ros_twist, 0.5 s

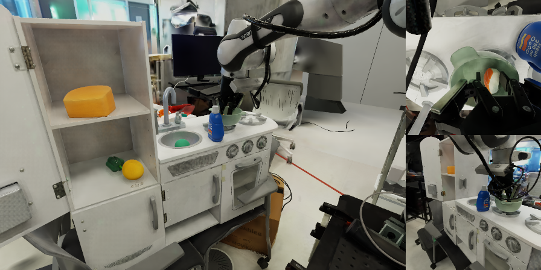R 788 -156 325, 21 -7 -98, 26 97 -1, 42. Camera 273 515 606, 63 -67 -40, -73 -69 0

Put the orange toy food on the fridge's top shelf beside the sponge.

twist: {linear: {x: -0.003, y: -0.017, z: -0.016}, angular: {x: 0.00, y: 0.00, z: 0.00}}
gripper: {position: 0.042}
